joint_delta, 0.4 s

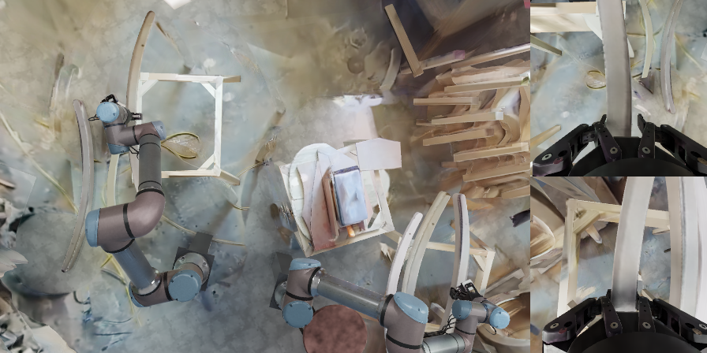R joints 5 -41 72 -121 -90 -93, 195 -964 491, 0 1 -100, -14 99 1, 45. L joints 117 -41 86 -134 -90 13, 562 661 421, 0 0 -100, -26 97 0, 63. Camera 587 156 2285, -7 -7 -100, 26 -96 5

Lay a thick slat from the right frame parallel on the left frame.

R576345665486500514459 L500448491566501500517
